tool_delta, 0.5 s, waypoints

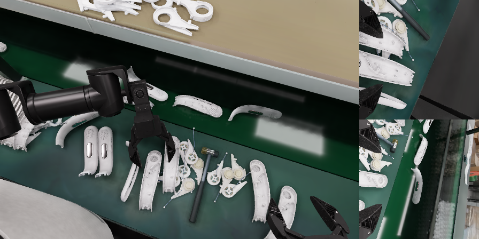R 268 544 38, -3 58 81, 100 0 4, 92. L -78 686 140, 13 69 -71, -98 -3 -20, 84. Camera 759, 0 91 40, 100 0 0

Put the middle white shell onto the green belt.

L541536545474506528501
